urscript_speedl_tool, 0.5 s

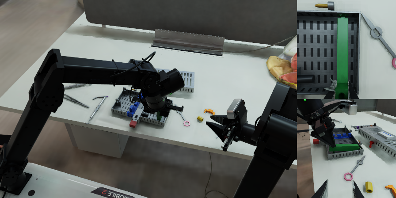R 206 599 509, -80 17 57, 58 0 81, 28. L 40 640 582, 15 92 35, 94 -3 -33, 14. Camera 690, 0 70 71, 100 0 0

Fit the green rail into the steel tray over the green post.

speedl(in_tool([0.000, 0.000, 0.000, 0.00, 0.00, 0.00]), a=5) # right
rq_move(170) # right
speedl(in_tool([0.008, 0.001, 0.006, 0.00, 0.00, 0.00]), a=5) # left
rq_move(255) # left
